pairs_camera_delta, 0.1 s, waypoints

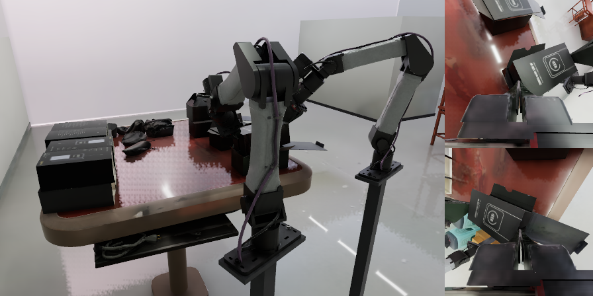R 219 -91 1116, -62 63 47, 67 11 73, 0. L 46 -45 1047, 26 17 95, 90 -40 -18, 0. Camera 469, -1 -93 -36

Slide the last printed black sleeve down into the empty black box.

R: position x=-5 y=+2 z=+7 rotation rx=-0.1 ry=-0.6 rz=-0.5 | L: position x=-4 y=+2 z=+12 rotation rx=+0.3 ry=+0.3 rz=+0.3
